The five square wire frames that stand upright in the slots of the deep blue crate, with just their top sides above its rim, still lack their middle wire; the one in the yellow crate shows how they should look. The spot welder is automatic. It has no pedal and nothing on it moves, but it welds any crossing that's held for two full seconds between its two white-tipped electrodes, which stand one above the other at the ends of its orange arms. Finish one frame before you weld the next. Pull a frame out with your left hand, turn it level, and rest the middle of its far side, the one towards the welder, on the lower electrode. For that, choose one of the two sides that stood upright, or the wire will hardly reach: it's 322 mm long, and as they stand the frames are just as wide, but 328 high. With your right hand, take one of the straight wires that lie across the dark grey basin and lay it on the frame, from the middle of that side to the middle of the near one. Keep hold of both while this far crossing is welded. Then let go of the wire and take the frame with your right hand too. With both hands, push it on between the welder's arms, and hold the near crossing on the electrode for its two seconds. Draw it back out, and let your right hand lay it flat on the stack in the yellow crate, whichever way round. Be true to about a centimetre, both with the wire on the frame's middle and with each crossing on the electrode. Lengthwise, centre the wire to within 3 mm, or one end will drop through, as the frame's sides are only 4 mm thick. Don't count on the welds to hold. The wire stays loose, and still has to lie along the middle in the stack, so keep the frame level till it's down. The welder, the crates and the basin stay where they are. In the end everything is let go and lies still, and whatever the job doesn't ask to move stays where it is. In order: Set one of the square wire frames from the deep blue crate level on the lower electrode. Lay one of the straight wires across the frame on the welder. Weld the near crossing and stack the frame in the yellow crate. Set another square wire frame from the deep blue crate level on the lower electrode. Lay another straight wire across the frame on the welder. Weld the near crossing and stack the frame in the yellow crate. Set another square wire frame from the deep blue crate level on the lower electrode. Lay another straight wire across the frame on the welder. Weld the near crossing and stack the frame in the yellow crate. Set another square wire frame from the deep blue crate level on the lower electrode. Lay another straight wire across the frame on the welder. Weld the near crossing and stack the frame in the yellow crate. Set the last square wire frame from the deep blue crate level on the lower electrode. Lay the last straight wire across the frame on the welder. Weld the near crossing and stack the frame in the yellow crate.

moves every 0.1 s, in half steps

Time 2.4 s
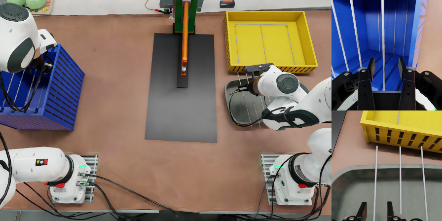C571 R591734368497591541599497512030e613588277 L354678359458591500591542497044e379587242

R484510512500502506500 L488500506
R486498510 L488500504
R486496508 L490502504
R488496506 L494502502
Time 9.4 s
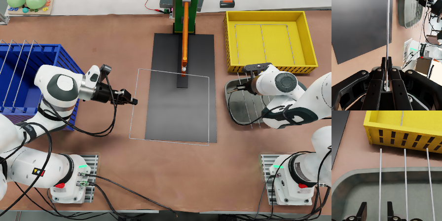C571 R589734369496591541599500511030e612589280 L460696332580559495559420498006e375587243

L584620516501500470494
L576596524501498474494
L563562529502498480494
L553534529504498482494
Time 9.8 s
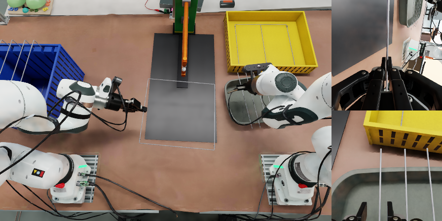C571 R589734369496591541599500511030e612589280 L468714331585552492552415500006e383584269

L543506527506496486494
L533486525508496488494
L526476521508496488494
L522472518508496490494
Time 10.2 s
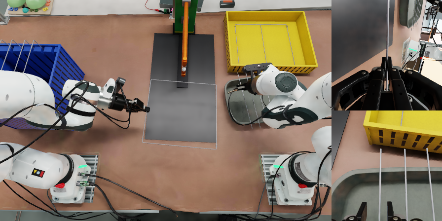C571 R589734369496591541599500511030e612589280 L470717332586551492551414500006e385585276

L520474516508496490494
L520474516508496490494
L518476512508496492494
L512482508504498494494
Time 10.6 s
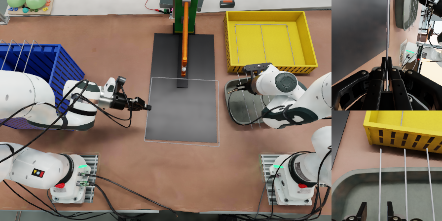C571 R589734369496591541599500511030e612589280 L472714334588548494548412498006e385585276

L504488504
L500492502
L496496502
L496496502
L496496500
L496496500
L496496500
L496496500
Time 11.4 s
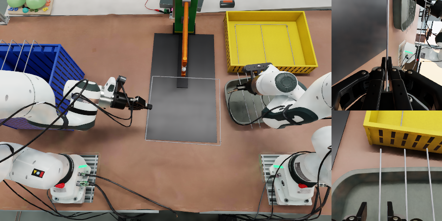C571 R589734369496591541599500511030e612589280 L473713334588547495547412498006e385585276

L496498498
L496500498
L496502496
L496502496
L496502496
L498502496
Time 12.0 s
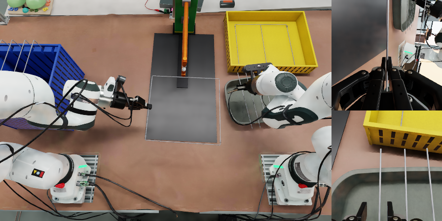C571 R589734369496591541599500511030e612589280 L472713334588547495547412498006e385585276

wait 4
R500508500 L500500506
R502516500 L500500512
R502532502 L499502528500498502494
R506544506 L499504542
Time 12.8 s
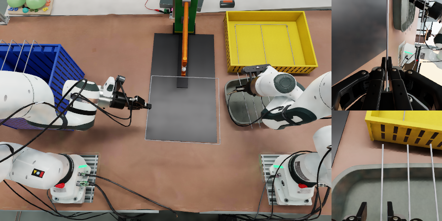C571 R589737368495592539599500512030e611589282 L472713335588547496547412498006e384585276

R510542512 L501506556
R512540516 L501510566500498504494
R508528516 L501520566
R500518516 L503530562496502506494
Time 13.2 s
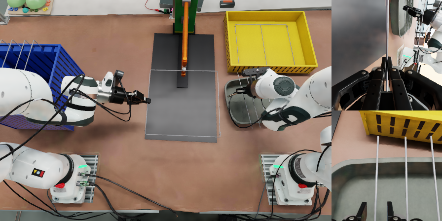C571 R591742367495592539599500512030e607592286 L471710341589546499546411497006e384585277

R494508516 L505540552494504506494
R492504518 L507546544494504506494
R490502518 L507544536494502506494
R490502518 L507540528494502504494
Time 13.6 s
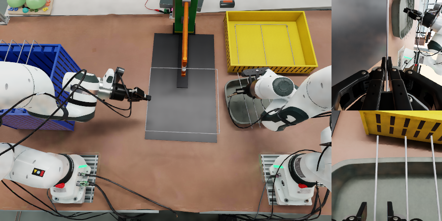C571 R590742368495592540599500512030e606592287 L471712345588547498547412497006e385585281

R494502516 L505536524496502504494
R498504512 L504532522496502504494
R502502508 L504530520498502504494
L504528520498504504494
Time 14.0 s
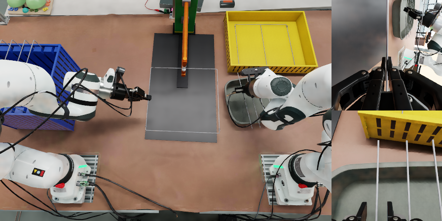C571 R590743370496591541599499511030e604594288 L472713346588547498547412498006e385586282

L504528518498504504494
L502528510
R498498498 L502524502
R498498498 L502518496
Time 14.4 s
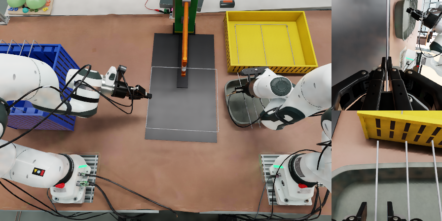C571 R590743370496591541599499511030e603594288 L472716348588548496548412498006e386587287

R498498498 L500508494
R498498498 L500500492
R498498498 L498498492
R498498498 L498496492
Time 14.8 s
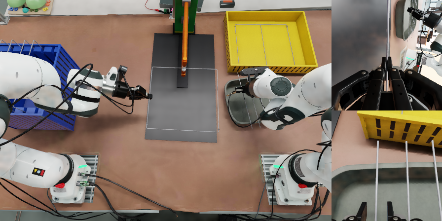C571 R590743370496591541599499511030e603594288 L472717348588548496548412498006e386587288

R498498498 L496496492
R498498498 L496496494
R498498498 L496496494
R498498498 L496496494
L496496496
R498498498 L496496496
L496496496
L494496496
L496496496
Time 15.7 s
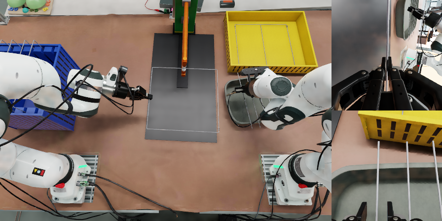C571 R590742370496591541599500511030e603594288 L472717348587548496548412498006e386587288

L496496496
L498496498
R502500496
R504502496 L500496502
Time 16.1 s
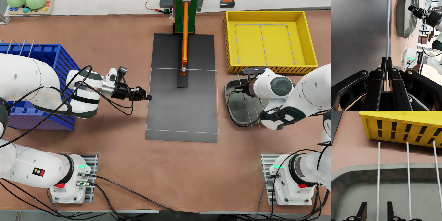C571 R589742370495591541599500511030e604593288 L472716347587549496549413498006e386587287

R504502496 L502498504
R504502496 L502498504
R504502496 L502498504
R504502496498500500470 L502498504
R504502496498500500470 L502498504
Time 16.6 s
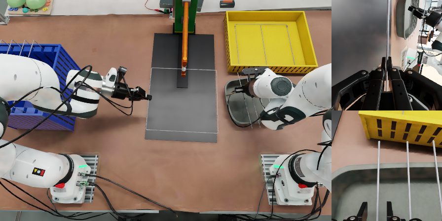C571 R590742370496591541599500511020e604593288 L472716347587549496549413498006e386587287

R502500498498500500472 L502498504
R500500498500500500489 L502498504
L502498504
L504498504
